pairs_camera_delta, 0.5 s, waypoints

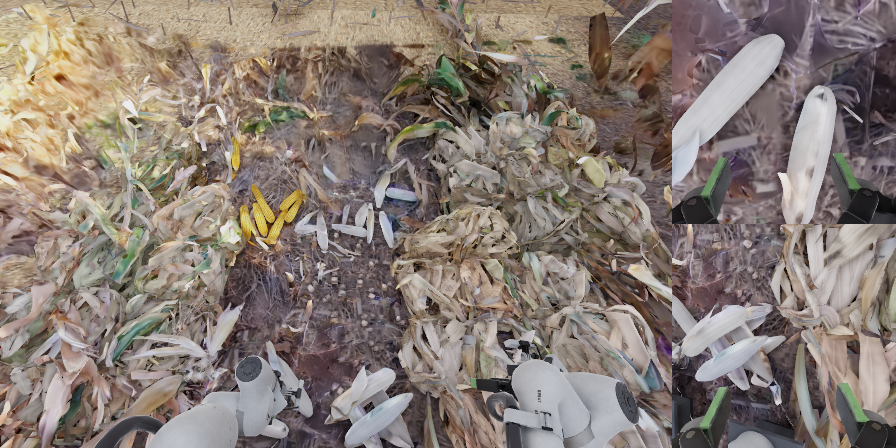R 417 445 871, -36 34 87, 93 19 31, 90. L -205 604 1059, 6 67 74, -9 74 -66, 89. Camera 1547, 0 -61 -79

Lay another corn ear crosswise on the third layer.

R: position x=+0 y=+0 z=+0 | L: position x=-107 y=+44 z=+13 rotation rx=-3.0 ry=+8.2 rz=+9.9 grip=+1
